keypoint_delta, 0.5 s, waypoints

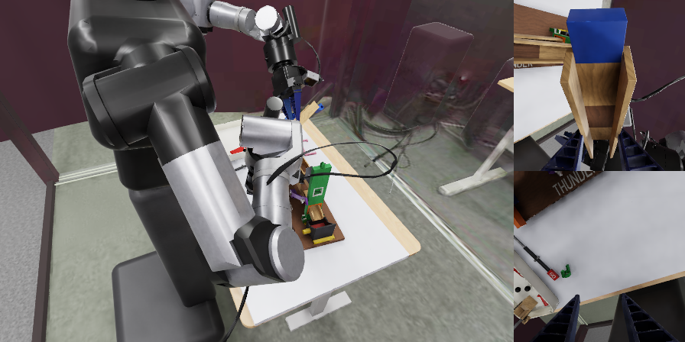R -11 649 563, -7 94 32, -20 31 -93, 43. L 106 511 689, 26 63 -73, 37 -76 -53, 34. Camera 821, 0 72 69, 100 0 0

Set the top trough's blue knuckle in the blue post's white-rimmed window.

R500500500500500500500500500 L512511495489535524501479482
